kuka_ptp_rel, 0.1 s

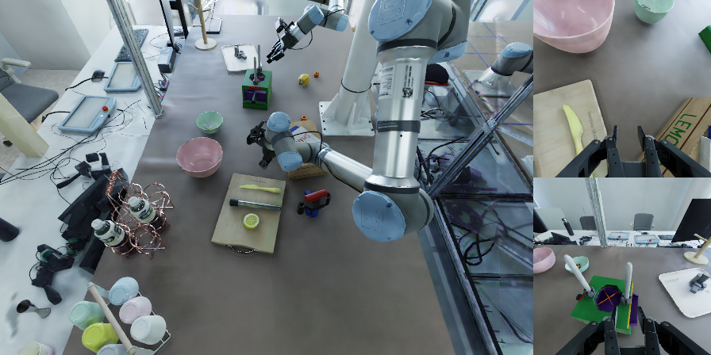R joints 14 -82 130 -84 56 75, 405 -226 210, 70 4 -71, 5 -100 0, 42. L joints -38 -92 -107 -127 -113 -39, 403 357 67, 13 -21 -97, -49 -86 12, 42. Camera 397 1114 1000, 1 -59 -81, -100 -2 1

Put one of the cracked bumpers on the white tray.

R: GRIP(42.3)
L: PTP_REL {A1 0.04, A2 2.30, A3 -1.80, A4 0.76, A5 0.94, A6 -2.46}
